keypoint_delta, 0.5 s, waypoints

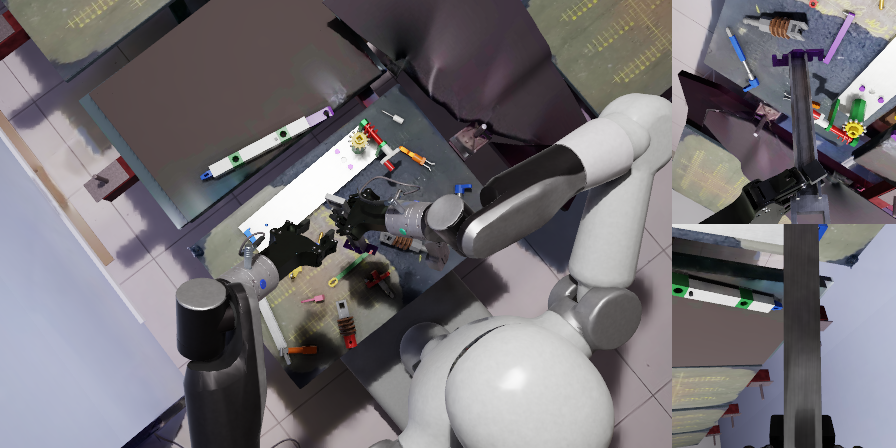R 11 979 100, -64 75 15, -44 -20 -88, 20. L -31 860 56, 50 75 44, -86 34 38, 38. Camera 1302, 0 100 8, 100 0 0

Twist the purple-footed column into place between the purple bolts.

R497489487497496496514507530 L500500500504498499496501502
